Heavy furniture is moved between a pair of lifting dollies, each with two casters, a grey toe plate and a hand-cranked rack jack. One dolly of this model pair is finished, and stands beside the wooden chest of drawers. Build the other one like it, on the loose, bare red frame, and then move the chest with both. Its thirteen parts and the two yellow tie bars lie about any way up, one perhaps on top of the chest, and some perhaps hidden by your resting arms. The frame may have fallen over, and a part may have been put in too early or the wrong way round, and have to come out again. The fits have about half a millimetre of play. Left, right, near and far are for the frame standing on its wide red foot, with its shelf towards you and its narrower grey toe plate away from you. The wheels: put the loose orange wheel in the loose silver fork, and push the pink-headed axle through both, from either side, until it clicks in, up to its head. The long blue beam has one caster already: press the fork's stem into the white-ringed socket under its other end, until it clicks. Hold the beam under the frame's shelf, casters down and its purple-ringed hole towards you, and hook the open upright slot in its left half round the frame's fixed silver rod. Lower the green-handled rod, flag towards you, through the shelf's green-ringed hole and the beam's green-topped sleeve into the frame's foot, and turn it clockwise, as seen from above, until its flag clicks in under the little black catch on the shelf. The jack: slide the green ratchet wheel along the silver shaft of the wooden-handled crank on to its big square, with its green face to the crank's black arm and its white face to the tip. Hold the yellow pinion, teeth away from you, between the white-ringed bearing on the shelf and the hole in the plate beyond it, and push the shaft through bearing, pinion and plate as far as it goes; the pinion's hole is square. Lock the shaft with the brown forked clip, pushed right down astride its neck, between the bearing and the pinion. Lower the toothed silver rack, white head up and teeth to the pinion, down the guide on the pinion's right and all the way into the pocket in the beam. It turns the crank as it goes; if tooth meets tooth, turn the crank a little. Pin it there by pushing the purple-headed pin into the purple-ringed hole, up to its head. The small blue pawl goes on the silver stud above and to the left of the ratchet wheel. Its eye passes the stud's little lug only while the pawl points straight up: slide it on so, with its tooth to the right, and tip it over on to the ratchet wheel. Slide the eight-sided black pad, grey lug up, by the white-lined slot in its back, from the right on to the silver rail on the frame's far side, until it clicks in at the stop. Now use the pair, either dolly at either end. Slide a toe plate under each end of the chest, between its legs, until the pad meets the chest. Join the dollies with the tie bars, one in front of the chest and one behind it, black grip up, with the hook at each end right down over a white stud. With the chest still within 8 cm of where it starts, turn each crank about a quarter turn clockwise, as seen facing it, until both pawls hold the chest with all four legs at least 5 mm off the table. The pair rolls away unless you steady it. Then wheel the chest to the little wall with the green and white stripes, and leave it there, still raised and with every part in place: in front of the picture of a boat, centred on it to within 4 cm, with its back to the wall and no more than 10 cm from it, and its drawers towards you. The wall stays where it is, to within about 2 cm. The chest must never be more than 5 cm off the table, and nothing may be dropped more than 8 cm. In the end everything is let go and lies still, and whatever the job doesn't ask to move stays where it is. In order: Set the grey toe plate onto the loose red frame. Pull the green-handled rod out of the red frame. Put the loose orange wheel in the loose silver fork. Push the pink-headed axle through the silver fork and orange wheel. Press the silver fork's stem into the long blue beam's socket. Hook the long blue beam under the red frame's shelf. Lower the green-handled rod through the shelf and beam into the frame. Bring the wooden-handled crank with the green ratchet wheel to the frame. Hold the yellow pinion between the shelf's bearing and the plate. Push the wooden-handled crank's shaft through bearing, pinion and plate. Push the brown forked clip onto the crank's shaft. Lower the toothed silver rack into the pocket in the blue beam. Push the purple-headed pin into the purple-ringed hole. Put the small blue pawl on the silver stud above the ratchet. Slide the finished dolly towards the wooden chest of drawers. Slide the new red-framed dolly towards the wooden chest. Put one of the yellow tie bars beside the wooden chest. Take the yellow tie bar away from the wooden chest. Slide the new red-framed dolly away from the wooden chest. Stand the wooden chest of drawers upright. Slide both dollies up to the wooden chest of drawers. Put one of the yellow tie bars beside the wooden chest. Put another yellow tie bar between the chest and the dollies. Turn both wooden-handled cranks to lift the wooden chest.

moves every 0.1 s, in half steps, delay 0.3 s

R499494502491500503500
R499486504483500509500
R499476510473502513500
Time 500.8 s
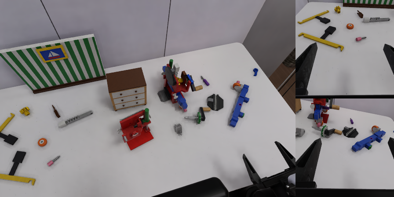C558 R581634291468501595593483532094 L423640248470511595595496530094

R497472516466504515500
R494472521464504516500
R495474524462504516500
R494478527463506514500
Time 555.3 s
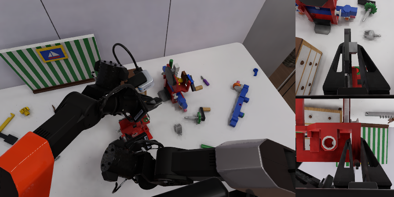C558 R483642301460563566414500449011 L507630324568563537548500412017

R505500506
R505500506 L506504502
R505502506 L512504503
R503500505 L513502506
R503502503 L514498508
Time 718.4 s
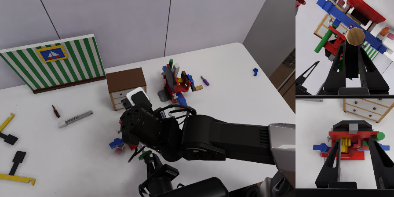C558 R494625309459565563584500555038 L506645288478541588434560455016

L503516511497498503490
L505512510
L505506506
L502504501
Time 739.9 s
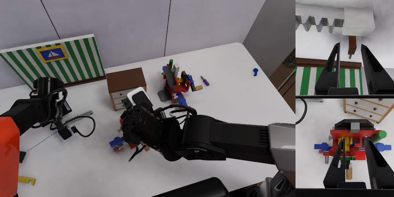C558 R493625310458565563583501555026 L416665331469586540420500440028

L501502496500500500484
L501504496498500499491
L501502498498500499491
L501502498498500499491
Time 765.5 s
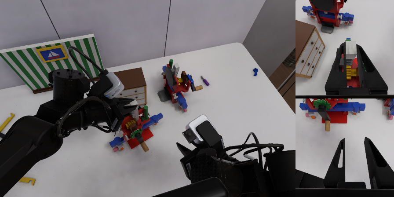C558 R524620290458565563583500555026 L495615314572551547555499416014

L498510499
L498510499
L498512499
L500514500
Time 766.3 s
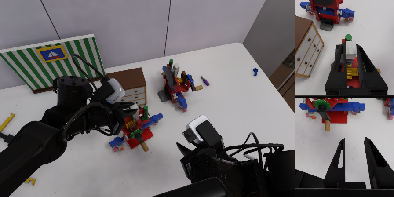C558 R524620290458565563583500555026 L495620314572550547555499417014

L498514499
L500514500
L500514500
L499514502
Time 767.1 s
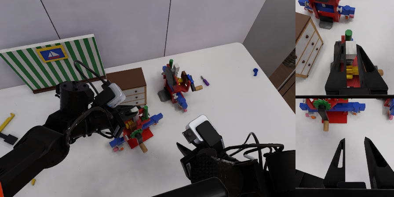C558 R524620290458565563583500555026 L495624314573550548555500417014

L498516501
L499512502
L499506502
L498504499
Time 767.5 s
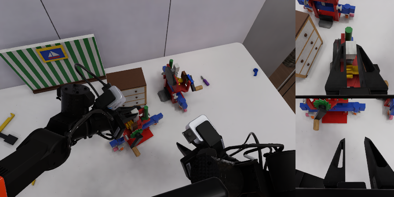C558 R524620290458565563583500555026 L495626313573549548555500416014

hold
hold
hold
R515512521494500500512
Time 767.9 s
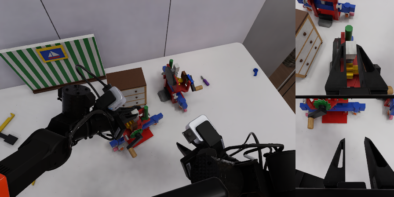C558 R524620290458565563583500555026 L495626313573550548555500416014

R529522542488500499512
R543528559490506499507
R545526559491508502500
R545532559492506500500
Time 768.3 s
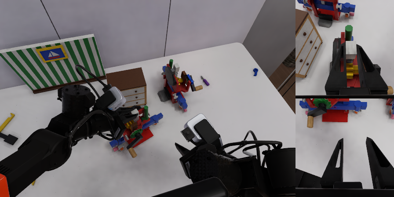C558 R526623293459569560583501556037 L495626313573549548555500416014

R530520538494506500500
R528522538496508499500
R531528545494506498500
R543538559493510496500
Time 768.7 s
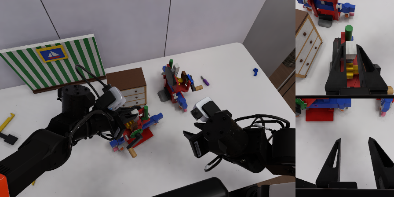C558 R534628304461572557585503553038 L495626313573549548555500416014

R528524538497508497500
R527524537497508497500
R530530546495506496500
R541540560493510496500
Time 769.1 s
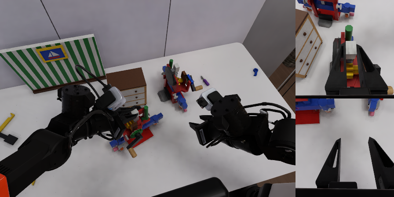C558 R539633312464574557587504549038 L495626313573549548555500416014

R526530539495508496500
R526528539495506496500
R529530548495506496500
R541538560493510494500
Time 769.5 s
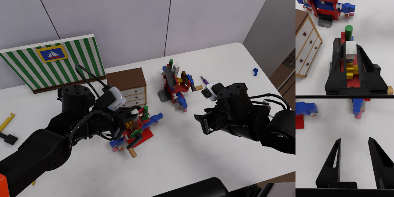C558 R545638320468576556589504546038 L495626313573549548555500416014

R527530537495506496500
R524530538497506497500
R529532548497504497500
R538534561494506498500
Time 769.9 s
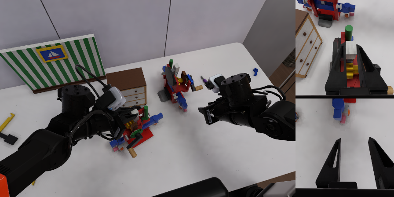C558 R550643329471579555590503543038 L495626313573549548555500416014

R525528541494506498500
R522526544
R524528553
R535532565499504498500
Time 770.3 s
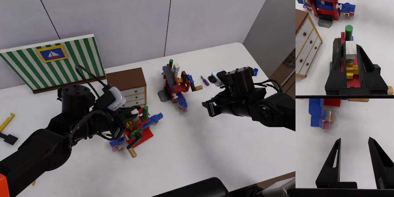C558 R556648337474580554592503540038 L495626313573549548555500416014

R535538565497502497500
R531536565500498500500
R528532560
R523528550501500498500
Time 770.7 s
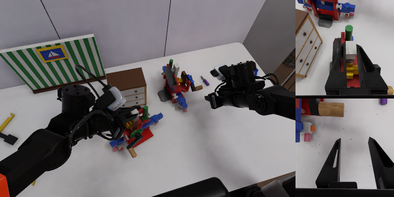C558 R561653347474580554591502541038 L495626313573549548555500416014

R517522542502498499500
R513518535
R510514528502498501500
R507512525
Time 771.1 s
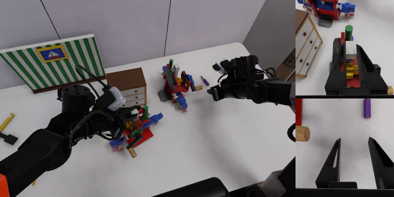C558 R565657357473579555590501543038 L495626313573549548555500416014

R506508521502498501500
R507508519
R508506517
R508506517502498501500
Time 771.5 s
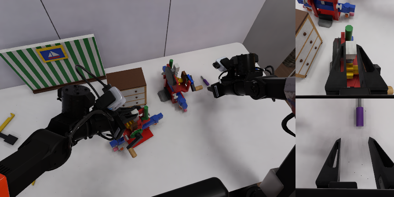C558 R566660361472579555590501544038 L495626313573549548555500416014

R506506516
R505504512
R502502507
R501500504
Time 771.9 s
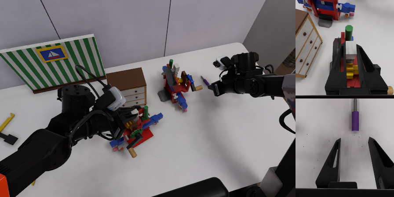C558 R567661364472578555589500545038 L495626313573549548555500416014

hold
hold
R501498502
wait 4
R496512507502500501493
R490522512502498501493
R489528509499498502495
R489530503
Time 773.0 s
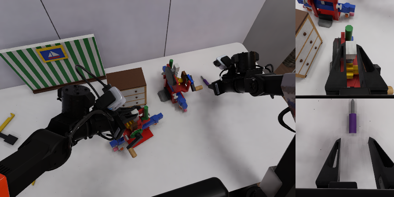C558 R567661365471577557589500545035 L495626313573549548555500416014

R491520502
R491516502
R493514504
R492516506
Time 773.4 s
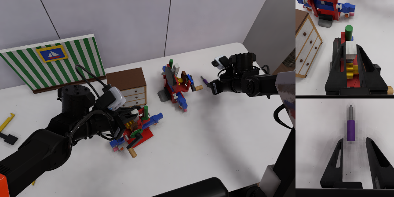C558 R567664368471577557589500545031 L495626313573549548555500416014

R489516507
R489514507
R493508504
R494506498
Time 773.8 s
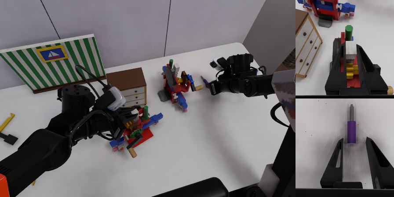C558 R566667369470577557589501546031 L495626313573549548555500416014

R495506496499500498470
R495506496499500498470
R497506497498500499483
R497506495498500499490
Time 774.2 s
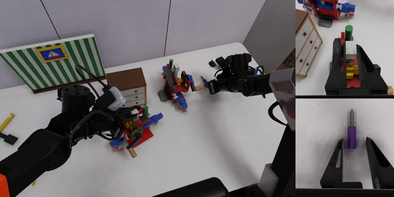C558 R565667370470576557589500546018 L495626313573549548555500416014

R497506495498500499490
R497504497500500500490
R499504498
R501504498
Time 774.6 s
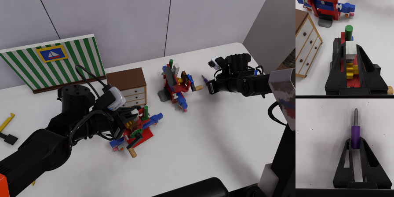C558 R565667370471576558589500546011 L495626313573549548555500416014

R501504498
R501504498
R501504498
R501504498
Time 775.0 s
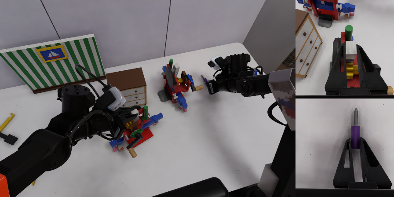C558 R565667370470576558589500546011 L495626313573549548555500416014

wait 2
R501482496
R501462496
R496450472494500498490
R490442455495500496490
R488444463
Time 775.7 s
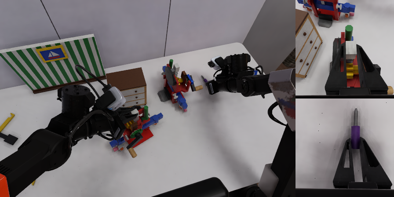C558 R565667368471578555589501546011 L495626313573549548555500416014

R487448461502500501490
R489456447498502499490
R486462442497500497490
R483460445499500498490
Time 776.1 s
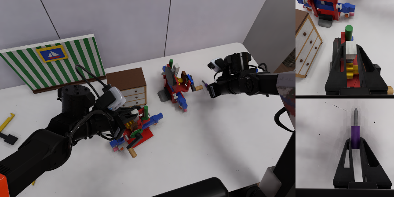C558 R564662360473583550589502545011 L495626313573549548555500416014

R480464440498500499490
R478466433498500499490
R476468434
R471468435502500501490
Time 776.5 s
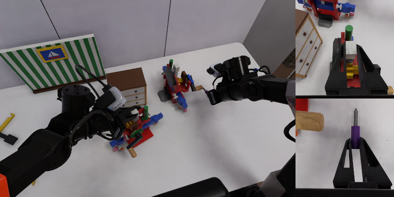C558 R561659347476587543590503544011 L495626313573549548555500416014

R469472435
R461476441505500506490
R455480441506500508490
R452482444507498511490
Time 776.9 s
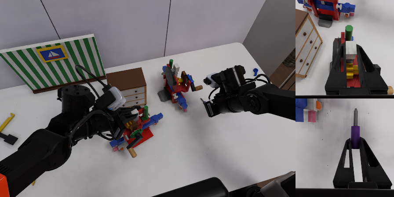C558 R556656333478589540590503543011 L495626313573549548555500416014

R444484450508498515490
R440486457509498517490
R437488458509498519490
R435490460508498521490
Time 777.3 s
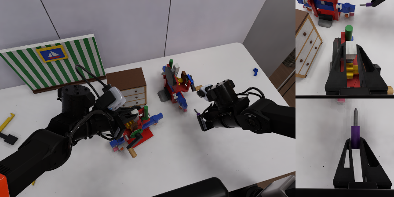C558 R547656321475588541591507541011 L495626313573549548555500416014

R430490463506496523490
R429492464505496525490
R429490464503496526490
R430492461501496525490
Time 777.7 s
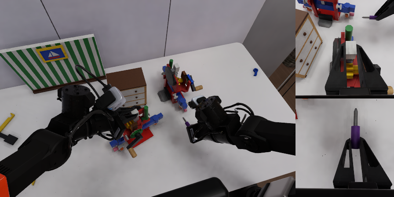C558 R535656313464583543589516542011 L495626313573549548555500416014

R430492463499496525490
R432492463496492526490
R439492467495492524490
R448492472496494520490
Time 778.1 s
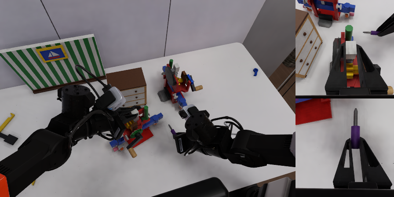C558 R522656305451576543585531543011 L495626313573549548555500416014

R455492476497494518490
R467492484498496514490
R472490496499496510490
R472488504499496510490
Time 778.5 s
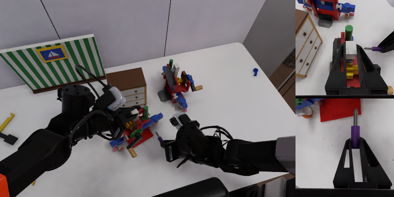C558 R512656299441571538579542545011 L495626313573549548555500416014

R471488506499498510490
R472486509499500510490
R474484509500498508490
R476484510500498508490
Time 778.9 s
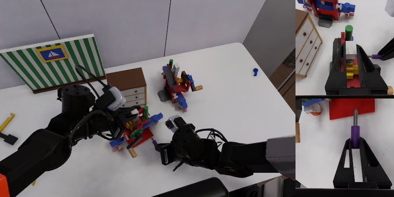C558 R509657298438570535576545546011 L495626313573549548555500416014

R476482510501498511490
R480484511502500509490
R486484511502500507490
R489484509502502507490
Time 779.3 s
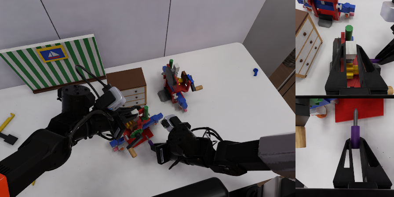C558 R506657298435569533575548546011 L495626313573549548555500416014

R491482508500502506490
R492482506502500507490
R491482508502500507490
R494482507503500505490
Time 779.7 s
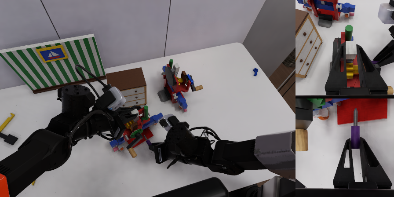C558 R504658298435568533574548546011 L495626313573549548555500416014

R496486505
R497490503
R499496502
hold
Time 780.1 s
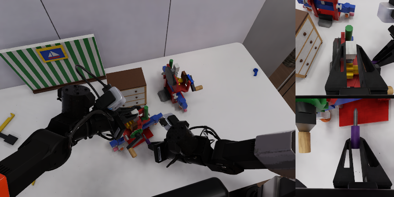C558 R504657299434567533574549547011 L495626313573549548555500416014

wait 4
R496496501498498499490
R491494502497494497490
R490494505496494499490
R491498510
R495504509
